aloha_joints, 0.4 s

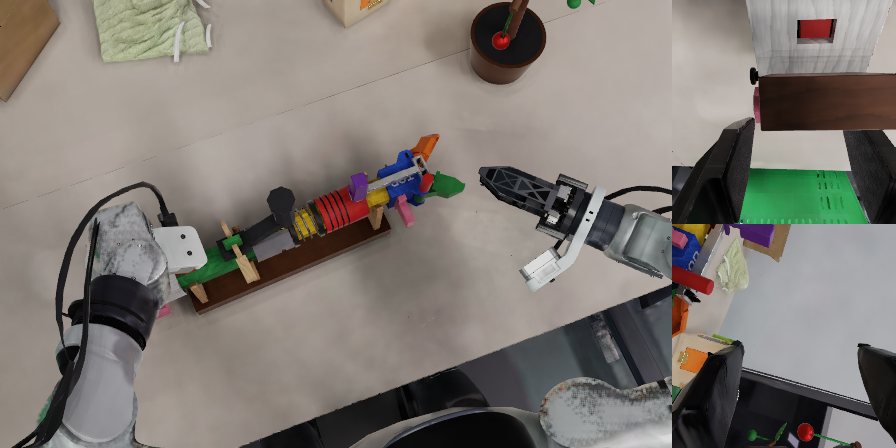R joints -53 -111 84 -22 -29 -16 -44, 274 -178 213, 71 70 -9, -16 29 94, 64. L joints -103 57 -119 12 -25 36 -68, 311 237 104, -2 30 -95, -100 -7 0, 47. Camera 66 65 940, 28 -10 -96, -33 -94 0
[-1.801, 0.996, -2.070, 0.212, -0.439, 0.632, -1.192, 0.60, -0.923, -1.936, 1.465, -0.379, -0.509, -0.276, -0.765, 0.81]

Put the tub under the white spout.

[-1.794, 0.972, -2.054, 0.214, -0.460, 0.651, -1.190, 0.51, -0.923, -1.936, 1.465, -0.379, -0.509, -0.276, -0.765, 0.81]
